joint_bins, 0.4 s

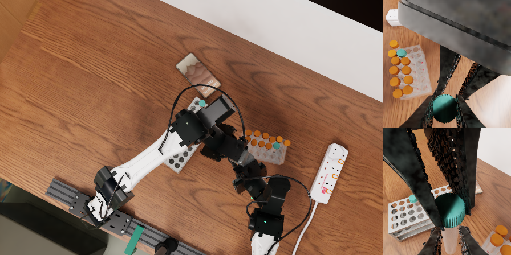R joints 11 75 47 -3 -44 -22, 334 -63 233, 47 80 -37, 86 -51 -1, 14. L joints -29 114 118 -73 40 57, 338 -56 272, -5 -68 -73, -100 5 2, 20. Camera 159 -11 1470, 16 8 -98, 44 -90 0

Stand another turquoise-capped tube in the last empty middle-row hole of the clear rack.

129 127 127 128 128 128 26 128 127 127 129 127 126 91
